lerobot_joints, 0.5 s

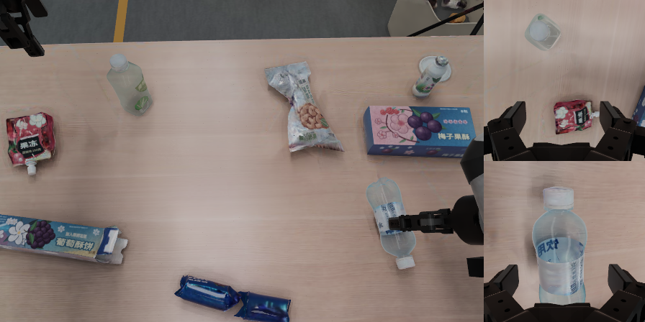R joints 1 -11 -21 -169 57 152 60, 315 -307 79, 22 40 -89, -10 92 39, 85. L joints -3 6 8 -109 -1 115 45, 585 296 298, 0 -1 -100, -100 -9 0, 70. Camera 141 -1 772, 41 -1 -91, -4 -100 -1
{"right_j1.pos": 1.4, "right_j2.pos": -10.6, "right_j3.pos": -21.0, "right_j4.pos": -168.8, "right_j5.pos": 56.7, "right_j6.pos": 152.2, "right_j7.pos": 60.1, "right_grip.pos": 100, "left_j1.pos": -3.5, "left_j2.pos": 6.3, "left_j3.pos": 8.1, "left_j4.pos": -109.1, "left_j5.pos": -1.3, "left_j6.pos": 115.3, "left_j7.pos": 45.2, "left_grip.pos": 82}

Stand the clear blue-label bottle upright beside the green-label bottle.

{"right_j1.pos": 6.9, "right_j2.pos": 2.1, "right_j3.pos": -19.9, "right_j4.pos": -164.9, "right_j5.pos": 79.5, "right_j6.pos": 153.7, "right_j7.pos": 41.8, "right_grip.pos": 100, "left_j1.pos": -3.5, "left_j2.pos": 6.3, "left_j3.pos": 8.2, "left_j4.pos": -109.1, "left_j5.pos": -1.3, "left_j6.pos": 115.3, "left_j7.pos": 45.2, "left_grip.pos": 82}
